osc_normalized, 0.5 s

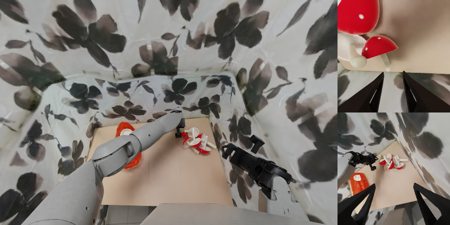R 318 -224 392, 57 8 -82, -39 -85 -36, 89. L 597 -9 95, 17 -9 -98, -3 99 -10, 44. Base. Head 0 58. Camera 162 59 978, 54 0 -84, 0 -100 0

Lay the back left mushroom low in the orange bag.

[0.000, 0.000, 0.000, 0.000, 0.000, 0.000, -0.98, 0.029, -0.080, -0.043, 0.015, -0.029, -0.025, 0.01, 0.000, 0.000, 0.000, 0.000, 0.000]
